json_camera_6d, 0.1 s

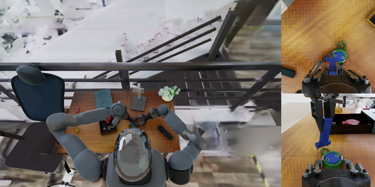R -60 267 1329, -83 45 32, -23 -81 54, 52. L -64 232 1242, 31 41 86, -79 -40 47, 18. Camera 1268, -1 -55 -84
{"right": {"position": [-0.060, 0.267, 1.329], "rotation": [-0.500, -0.379, -0.779, -0.232, -0.808, 0.542], "gripper": 0.052}, "left": {"position": [-0.064, 0.232, 1.242], "rotation": [-0.534, 0.821, -0.203, -0.788, -0.396, 0.471], "gripper": 0.018}}

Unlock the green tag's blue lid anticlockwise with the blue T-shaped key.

{"right": {"position": [-0.060, 0.267, 1.329], "rotation": [-0.500, -0.379, -0.779, -0.233, -0.807, 0.542], "gripper": 0.011}, "left": {"position": [-0.068, 0.223, 1.248], "rotation": [-0.635, 0.765, -0.105, -0.723, -0.540, 0.431], "gripper": 0.000}}
